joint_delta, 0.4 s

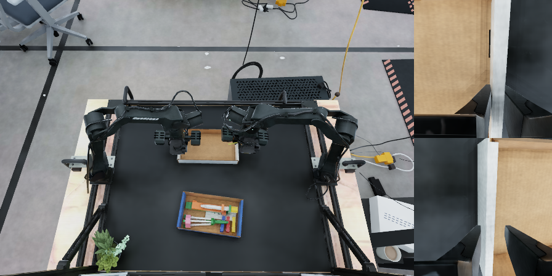R joints -23 105 71 -45 -5 -112, 132 -112 62, -1 21 -98, 1 98 21, 21. L joints 24 111 73 -52 0 114, 138 143 29, 0 1 -100, 2 100 1, 9. Camera -294 19 1025, 42 0 -91, 1 -100 0

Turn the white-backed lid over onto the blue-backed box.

R472412406556470479516 L500500500500500500491
